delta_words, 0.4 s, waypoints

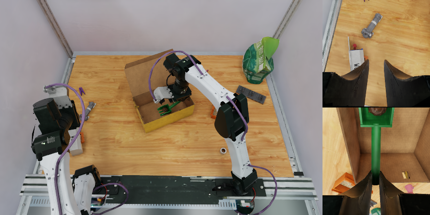R 85 835 527, -14 99 -1, -42 -5 91, 13. L -347 726 384, -13 58 81, 99 -1 17, 23. Camera 956, -1 87 50, 100 1 0

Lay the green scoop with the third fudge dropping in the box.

R left 2 down 18 near 1 tipnear 3 ccw 1 tipright 1 close 13 L down 1 tipaway 0 open 1
